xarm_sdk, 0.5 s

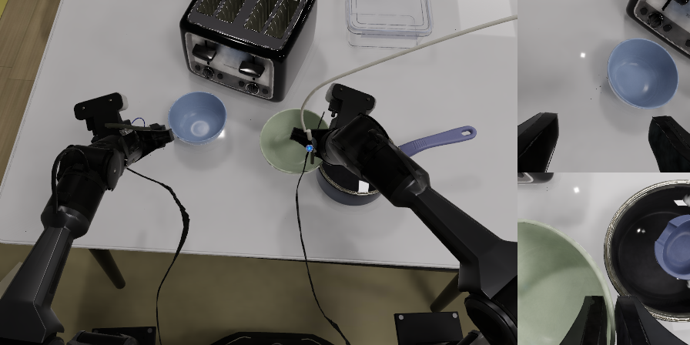R 353 -79 185, 41 6 -91, -24 -96 -17, 4. L 368 266 195, 64 -3 -77, 17 -97 18, 60. Camera -13 32 903, 40 2 -91, 2 -100 -1
right.set_servo_cartesian([352.7, -78.6, 184.9, -169.5, -22.3, -18.1])
right.set_gripper_position(45)
left.set_servo_cartesian([367.6, 265.6, 195.2, 166.7, -37.6, 18.0])
left.set_gripper_position(625)

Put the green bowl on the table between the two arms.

right.set_servo_cartesian([295.4, -57.2, 120.2, -172.2, -23.0, -18.4])
right.set_gripper_position(0)
left.set_servo_cartesian([402.3, 257.0, 173.7, 168.5, -30.1, 19.8])
left.set_gripper_position(534)
